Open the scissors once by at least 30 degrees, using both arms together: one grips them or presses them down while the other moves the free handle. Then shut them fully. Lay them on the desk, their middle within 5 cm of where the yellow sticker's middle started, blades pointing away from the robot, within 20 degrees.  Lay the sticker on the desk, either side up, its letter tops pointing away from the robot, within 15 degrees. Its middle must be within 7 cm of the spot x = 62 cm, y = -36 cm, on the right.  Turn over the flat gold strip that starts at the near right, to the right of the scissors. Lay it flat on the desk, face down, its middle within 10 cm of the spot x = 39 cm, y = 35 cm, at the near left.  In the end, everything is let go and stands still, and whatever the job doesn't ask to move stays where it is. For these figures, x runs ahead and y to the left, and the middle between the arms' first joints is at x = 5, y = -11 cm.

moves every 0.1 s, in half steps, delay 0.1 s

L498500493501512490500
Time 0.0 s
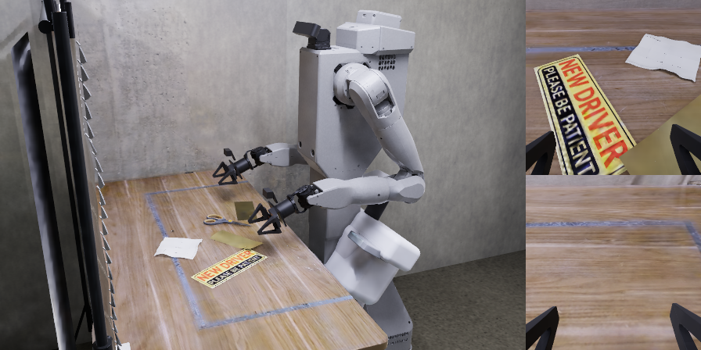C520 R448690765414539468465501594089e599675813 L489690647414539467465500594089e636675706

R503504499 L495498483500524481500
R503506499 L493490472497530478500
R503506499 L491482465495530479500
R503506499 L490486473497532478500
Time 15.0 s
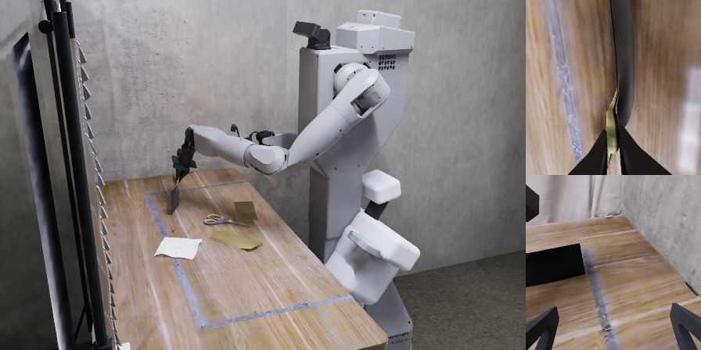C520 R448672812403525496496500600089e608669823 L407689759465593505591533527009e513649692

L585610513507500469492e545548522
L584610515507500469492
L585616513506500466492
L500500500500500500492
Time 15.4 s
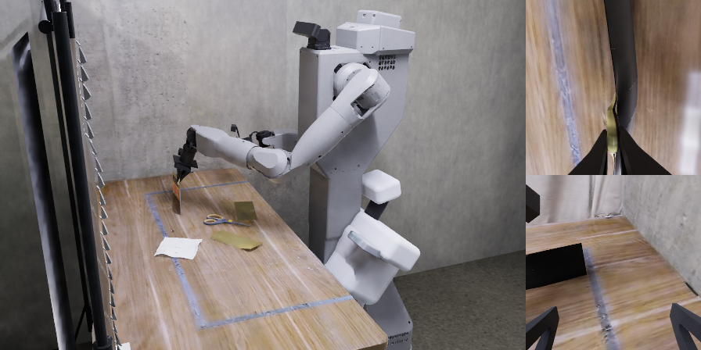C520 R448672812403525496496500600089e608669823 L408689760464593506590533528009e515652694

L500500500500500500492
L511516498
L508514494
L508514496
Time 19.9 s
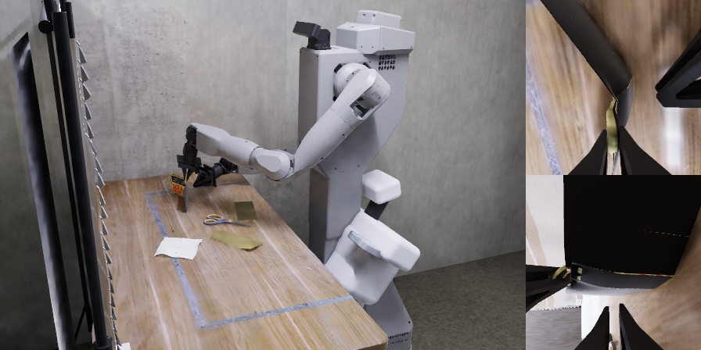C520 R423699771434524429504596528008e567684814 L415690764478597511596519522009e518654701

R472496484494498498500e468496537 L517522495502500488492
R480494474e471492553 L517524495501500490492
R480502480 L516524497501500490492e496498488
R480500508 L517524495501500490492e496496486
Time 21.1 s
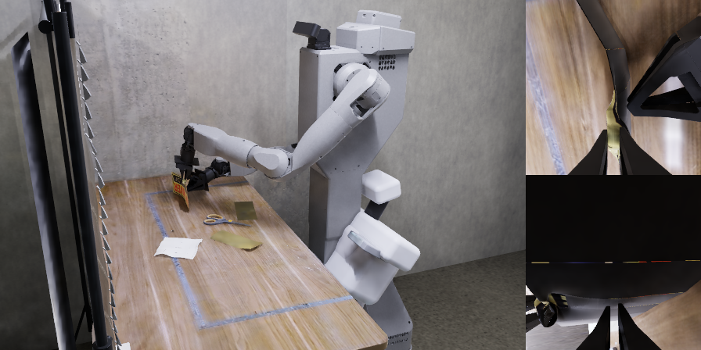C520 R415702764437524426509597524006e555682826 L412690763478597511595519523009e516652700

R489492502 L534530506503502484492
R489492500 L534530506503502484492
R489494500 L534532506503502484492
R492494499 L534530506503502484492
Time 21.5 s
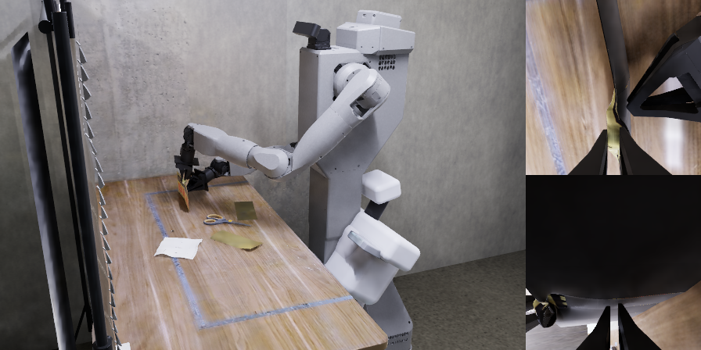C520 R415702764438524426509597524006e554681828 L412690763478597511595519523009e516652700

R491494501 L534530506503502484492
R491492501 L534530506503502484492
R492494499 L534522506503502484492
R491494501 L534512506503502484492
R491492501 L536506506503502484492
R491494501 L536502506503502484492
R489494502 L538504511505502487492
R488492504 L541508515505502487492
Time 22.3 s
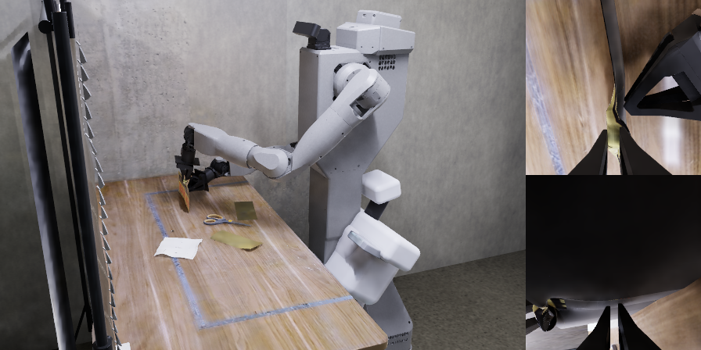C520 R415702763439524425509597524006e554681828 L414690762479597510596518523009e516652699

R487492508 L543512515505502487492
R485492507 L545512518505502485492
R485492507499506502500 L542512519507502486492e503504491
R484492509499506502500 L540512518508502484492e503502491
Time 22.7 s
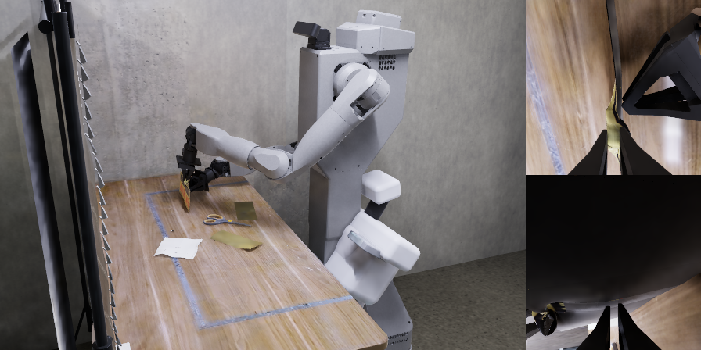C520 R416702763439524424509597524006e554681828 L415690762477597508595520523009e516653698

R484492509499506502500 L538510518508504484492
R484490509501506503500 L536510517508504484492
R483490511501506503500 L536512517508504484492
R483490511499506502500 L538510520508504484492
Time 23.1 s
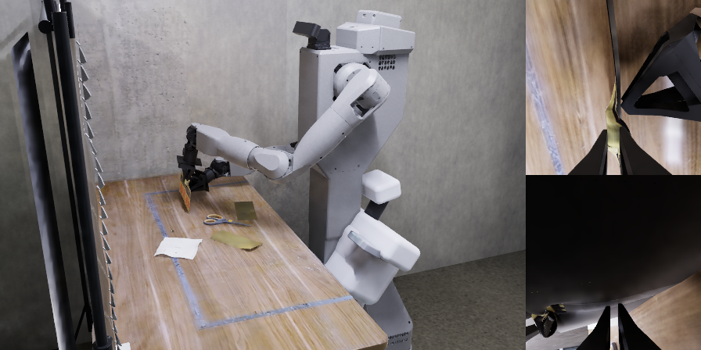C520 R416702763440524424509597524006e554681828 L415690761477597509595521523009e516653696

R484492509499506502500 L538510520508504484492
R484492509499506502500 L538510520508504484492
R483492511499506502500 L538510520508504484492
R483492511501506503500 L538510520508504484492
R484492509501506503500 L538512520508504484508
R484490509499506504500 L538516520508504484500
R484492509499506504500 L537518522508504484500
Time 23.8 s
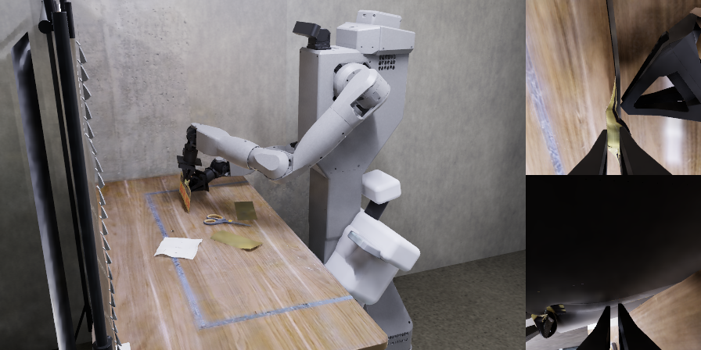C520 R416702763439525425509596525006e554681828 L416690762479597510596518523010e516653696

R487490508 L523518512503502491500
R498494499 L501504498
R499492496 L499494497
R499492496 L498494499
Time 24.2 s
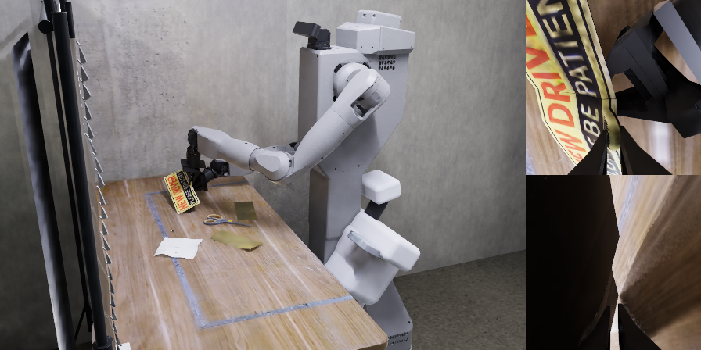C520 R414703765437525427509596525006e554681828 L421694764485598512597512522010e517654697

R499494496 L498494499
R499496497 L500494500
hold
hold
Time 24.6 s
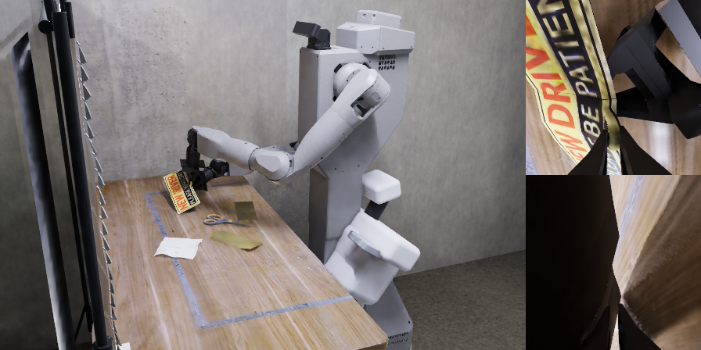C520 R414702765437525426509596525006e554681828 L420694764485598512597512522010e517654697

hold
hold
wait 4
R518496521 L502502501
R537492541
